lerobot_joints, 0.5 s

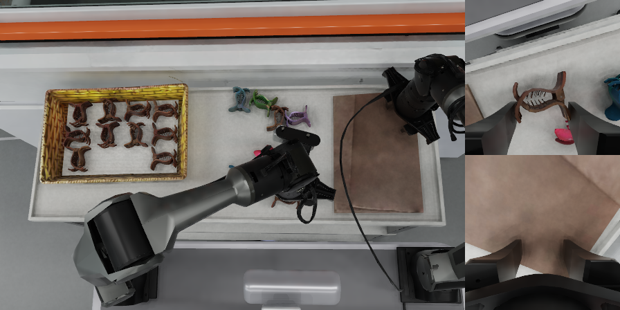R joints 5 103 -57 2 48 67, 311 -270 -59, 4 2 -100, 90 44 5, 51. L joints -64 109 -78 0 64 -47, 157 -32 -17, 2 0 -100, 31 95 0, 53. Camera 3 0 846, 25 8 -96, -2 -100 -9
{"right_j1.pos": 5.0, "right_j2.pos": 103.0, "right_j3.pos": -57.3, "right_j4.pos": 1.8, "right_j5.pos": 48.2, "right_j6.pos": 66.9, "right_grip.pos": 59, "left_j1.pos": -63.9, "left_j2.pos": 108.5, "left_j3.pos": -78.3, "left_j4.pos": 0.0, "left_j5.pos": 64.4, "left_j6.pos": -46.6, "left_grip.pos": 62}

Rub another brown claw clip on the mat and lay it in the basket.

{"right_j1.pos": 5.1, "right_j2.pos": 103.0, "right_j3.pos": -56.5, "right_j4.pos": 0.8, "right_j5.pos": 49.8, "right_j6.pos": 66.6, "right_grip.pos": 58, "left_j1.pos": -64.4, "left_j2.pos": 108.0, "left_j3.pos": -78.5, "left_j4.pos": -1.3, "left_j5.pos": 65.4, "left_j6.pos": -46.6, "left_grip.pos": 13}
